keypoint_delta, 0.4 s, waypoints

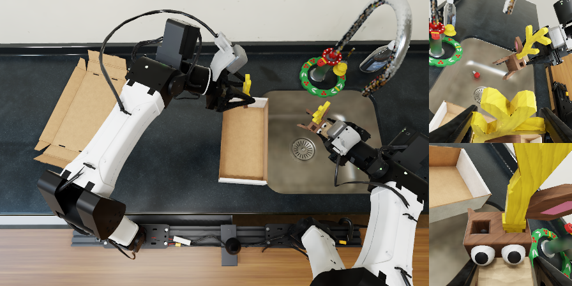R 294 594 199, -46 50 73, 53 -51 68, 42. L 69 483 256, 93 37 -6, 5 -27 -96, 54. Camera 780, -1 96 26, 100 1 0

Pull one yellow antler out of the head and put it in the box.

R499495497504494509496498498 L514511517505508526475542491
